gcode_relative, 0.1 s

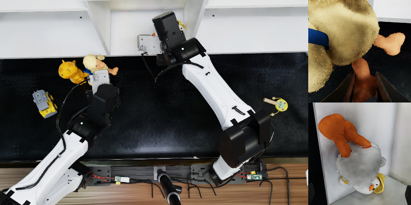R 454 -52 191, 62 10 -77, 78 0 63, 92. L 316 154 141, 80 7 -59, 8 -100 -1, 21. Camera 58 -2 880, 25 -2 -97, -2 -100 1

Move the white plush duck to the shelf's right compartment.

T1 G91 G1 X1.1 Y0.0 Z-3.0 A-0.2 B0.1 C0.1 S92.0
T2 G91 G1 X0.3 Y1.2 Z-0.4 A0.3 B0.1 C0.1 S0.0
